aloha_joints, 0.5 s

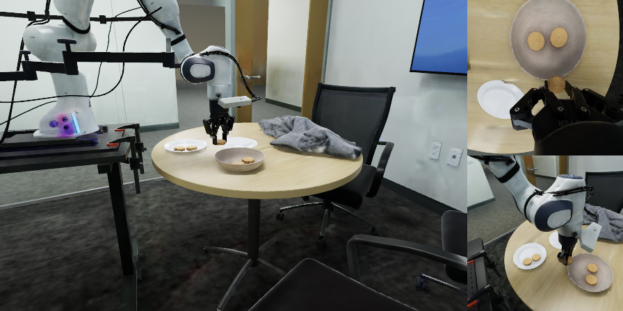R joints -36 35 18 -122 -24 153 -119, 535 -162 78, -1 -2 -100, -88 -47 1, 46. Camera 326 -1248 415, 22 91 -34, 97 -24 0
[-0.635, 0.603, 0.311, -2.133, -0.422, 2.670, -2.085, 0.52]

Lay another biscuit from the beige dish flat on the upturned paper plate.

[-0.590, 0.502, 0.320, -2.350, -0.440, 2.795, -1.969, 0.07]
